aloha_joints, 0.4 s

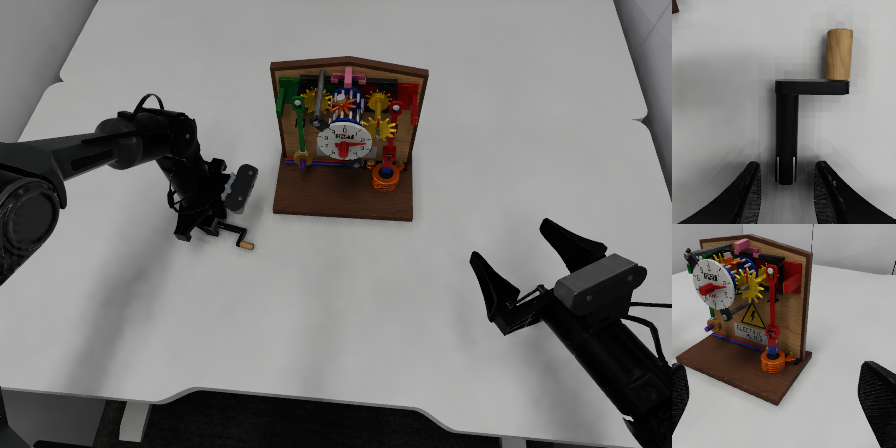R joints -14 70 -10 -55 -58 27, 285 -219 219, 84 51 -17, 52 -85 -1, 90. L joints -12 125 -83 -5 51 91, 395 197 13, -2 -8 -100, -98 18 0, 27. Camera 16 -43 702, 50 5 -87, 10 -99 0
[-0.215, 2.176, -1.446, -0.095, 0.885, 1.589, 0.27, -0.236, 1.222, -0.176, -0.956, -1.016, 0.467, 0.90]

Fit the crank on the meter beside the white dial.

[-0.221, 2.178, -1.450, -0.099, 0.886, 1.589, 0.28, -0.236, 1.222, -0.176, -0.956, -1.016, 0.467, 0.91]
